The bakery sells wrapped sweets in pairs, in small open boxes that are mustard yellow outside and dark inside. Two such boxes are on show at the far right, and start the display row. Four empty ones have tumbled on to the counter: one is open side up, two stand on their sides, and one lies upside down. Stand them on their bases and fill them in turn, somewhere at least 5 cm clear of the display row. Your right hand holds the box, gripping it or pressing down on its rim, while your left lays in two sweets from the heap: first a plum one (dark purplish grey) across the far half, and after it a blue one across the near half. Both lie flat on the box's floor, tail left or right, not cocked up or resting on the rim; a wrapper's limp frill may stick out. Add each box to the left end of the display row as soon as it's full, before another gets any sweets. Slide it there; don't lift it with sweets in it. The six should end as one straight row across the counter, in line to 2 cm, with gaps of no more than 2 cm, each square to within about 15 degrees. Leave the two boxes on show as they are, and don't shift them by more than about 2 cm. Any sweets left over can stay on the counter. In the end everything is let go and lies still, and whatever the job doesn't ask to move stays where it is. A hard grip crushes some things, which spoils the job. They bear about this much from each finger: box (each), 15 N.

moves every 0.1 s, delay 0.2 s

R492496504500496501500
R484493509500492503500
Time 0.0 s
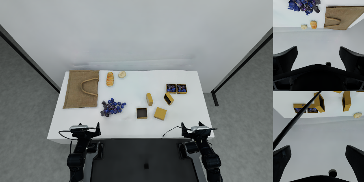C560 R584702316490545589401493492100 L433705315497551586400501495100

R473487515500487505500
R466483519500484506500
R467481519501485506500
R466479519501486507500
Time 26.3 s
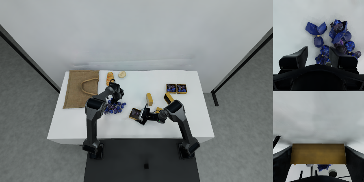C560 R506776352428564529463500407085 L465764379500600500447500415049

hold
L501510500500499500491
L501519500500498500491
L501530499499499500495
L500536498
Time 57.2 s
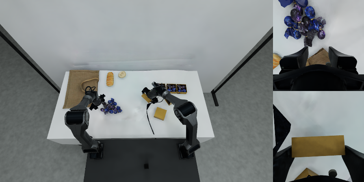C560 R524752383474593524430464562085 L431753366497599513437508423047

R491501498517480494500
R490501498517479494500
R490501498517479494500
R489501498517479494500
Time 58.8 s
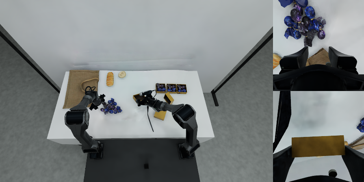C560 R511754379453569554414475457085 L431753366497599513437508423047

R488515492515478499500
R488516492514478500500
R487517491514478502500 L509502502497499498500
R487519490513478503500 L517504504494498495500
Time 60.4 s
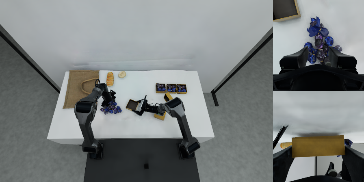C560 R499771371417544534462500407085 L454757369516598490442501418047

R500509499 L502502500
R501511498 L502501500
R502513498 L502501500
R503513498
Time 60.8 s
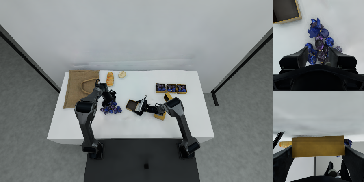C560 R498772371415542533463500407085 L455757369516598489442501418047

R503513497
R504512497
R504512496
R504512496
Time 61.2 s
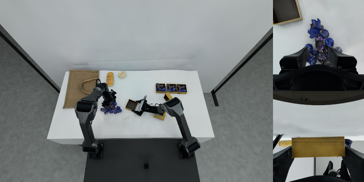C560 R498772372415540533464500407085 L455757369517598488443500418047

R504512496
R504511497
R503511497
R503510497499499497500
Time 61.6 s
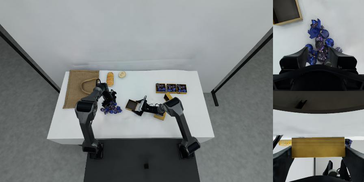C560 R498772372414539533464500407085 L455757369517598488443499418047

R503509497499499497500
R503508497499500497500
R503508497
R503508497 L500510500500500500493
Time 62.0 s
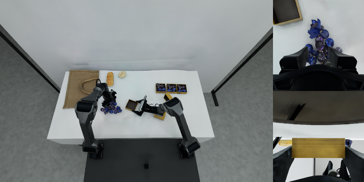C560 R498773372414538534464501407085 L455757369517598488443499418047

R503507497 L500520500500500500493
R503507497 L500531501
R503507497 L499539500
R503507497 L499535499
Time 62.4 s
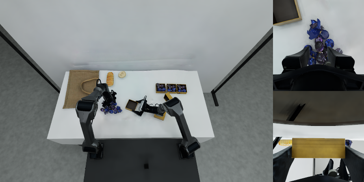C560 R498773372414538534464501407085 L455761369517598487444498417041

R502506497 L498527498
R502506497 L498515498
R502506497 L498507499
R502506497 L498503499501501500479
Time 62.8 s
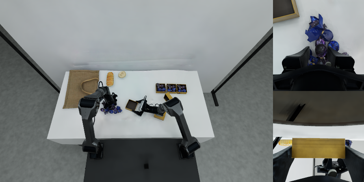C560 R498773372414538534464501407085 L456771369517598487444499417041

R502506497 L498503498501501500479
R502506497 L498503498501500500490
R502506497 L498502498500500500494
R502506497 L498502497500500500494
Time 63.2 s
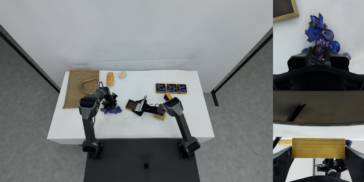C560 R498773372414538534464501407085 L456771369517598488444499417027

R502506497 L498502497499500500494
R502506497 L499493498500500500504
R502506497 L499484498
R502506497 L504467499500500501500
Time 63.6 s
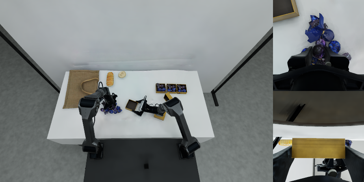C560 R498773372414538534464501407085 L455772369517598489444500417027

R502506497 L508451502501500502500
R502506497 L515448505502500503500
R502506497 L519450507504500505500
R502506497 L517461506504499504500
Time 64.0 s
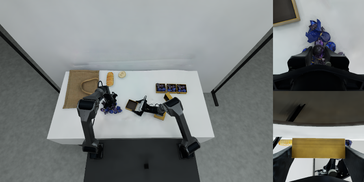C560 R498773372414538534464501407085 L457763368517598487444499417027

R502506497 L513470505503499504500
R502506497 L506480505503499502500
R502506497 L502486505502499501500
R502505497 L501490506
